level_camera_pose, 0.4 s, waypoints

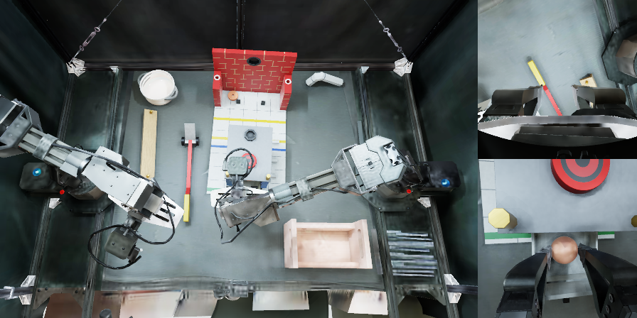R 27 874 202, 18 87 46, 98 -17 -6, 32. L -190 725 135, -15 99 8, -90 -17 41, 34. Camera 965, 1 95 33, 100 -1 0
R507719300518587546598483494032 L452681284485599508410483541034

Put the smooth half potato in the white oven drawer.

R507719299518587546598482494044
